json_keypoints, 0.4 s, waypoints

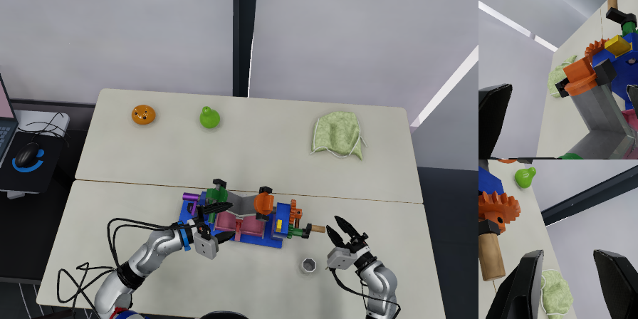R 325 -245 241, 82 56 -14, 37 -33 87, 37. L 311 16 273, 43 -89 -18, -55 -9 -83, 81. Camera 39 -18 1109, 47 3 -88, 6 -100 0
{"right": {"points": [226.9, -311.8, 257.6, 314.4, -235.4, 216.2, 335.6, -254.1, 265.2]}, "left": {"points": [259.4, 122.8, 294.9, 282.7, 11.8, 231.0, 338.3, 21.2, 315.1]}}

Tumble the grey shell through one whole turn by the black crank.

{"right": {"points": [213.9, -312.6, 236.5, 286.6, -243.2, 164.9, 315.4, -245.8, 214.7]}, "left": {"points": [259.4, 122.7, 294.9, 282.5, 11.7, 230.9, 338.2, 21.0, 315.1]}}
